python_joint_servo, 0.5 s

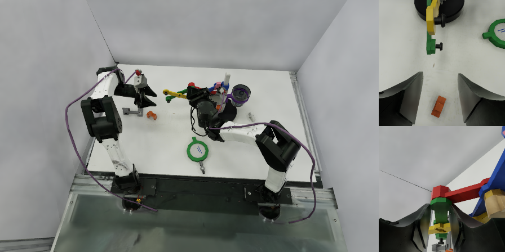R joints 53 107 63 44 42 57, 401 59 227, 99 17 0, 9 -54 -83, 28. L joints 12 115 96 -86 70 106, 375 241 180, 13 -93 -33, -99 -13 -1, 50. Camera -159 42 930, 47 3 -88, 6 -100 0
right.servo_j([0.920, 1.868, 1.097, 0.764, 0.739, 0.995])
right.gripper.move(0.028)
left.servo_j([0.211, 2.007, 1.675, -1.493, 1.218, 1.849])
left.gripper.move(0.050)

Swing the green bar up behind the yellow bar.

right.servo_j([0.914, 1.854, 1.072, 0.759, 0.742, 1.036])
right.gripper.move(0.000)
